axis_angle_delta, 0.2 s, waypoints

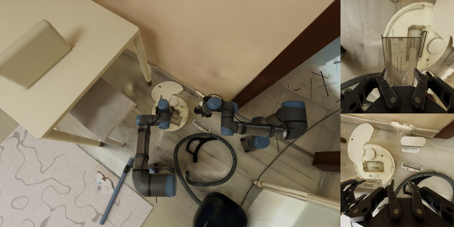R 333 -33 317, 7 11 -99, -58 -80 -13, 45. L 387 185 233, -11 -15 -98, 81 -59 0, 79. Camera 74 272 1504, 27 -7 -96, -27 -96 -1

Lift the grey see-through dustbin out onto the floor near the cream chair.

right position: 0.0 0.0 0.0; gripper: 4.4
left position: -0.4 0.2 0.5; rotation: -0.56 0.51 -0.65 0.1; gripper: 6.2
